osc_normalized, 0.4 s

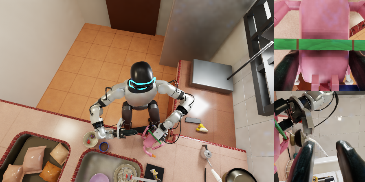R 248 -63 285, 6 98 18, 1 -18 98, 26. L 267 70 164, 31 -49 -81, -79 -61 7, 62. Camera 371 -66 1127, -43 5 -90, 12 99 0

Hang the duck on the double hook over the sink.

[-0.002, -0.005, 0.000, -0.006, -0.005, 0.019, 0.27, -0.072, 0.086, 0.082, -0.311, -0.160, -0.291, 0.40]
